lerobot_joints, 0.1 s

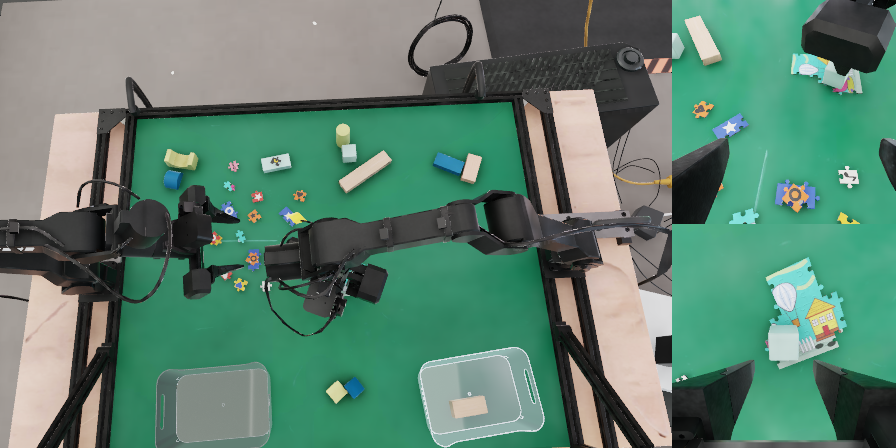R joints 4 135 117 -73 0 -64, -28 -5 57, 0 -1 -100, -39 -92 1, 52. L joints 5 51 24 -9 0 0, 26 168 133, 7 -81 -58, -100 -9 0, 80. Camera -204 -12 971, 29 0 -96, -5 -100 -1
{"right_j1.pos": 4.3, "right_j2.pos": 135.0, "right_j3.pos": 117.0, "right_j4.pos": -72.7, "right_j5.pos": -0.3, "right_j6.pos": -63.5, "right_grip.pos": 65, "left_j1.pos": 5.4, "left_j2.pos": 50.9, "left_j3.pos": 23.9, "left_j4.pos": -9.1, "left_j5.pos": -0.3, "left_j6.pos": 0.0, "left_grip.pos": 100}

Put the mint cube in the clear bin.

{"right_j1.pos": 4.5, "right_j2.pos": 136.0, "right_j3.pos": 111.3, "right_j4.pos": -66.0, "right_j5.pos": 0.1, "right_j6.pos": -63.3, "right_grip.pos": 64, "left_j1.pos": 5.4, "left_j2.pos": 50.9, "left_j3.pos": 23.9, "left_j4.pos": -9.1, "left_j5.pos": -0.3, "left_j6.pos": 0.0, "left_grip.pos": 100}
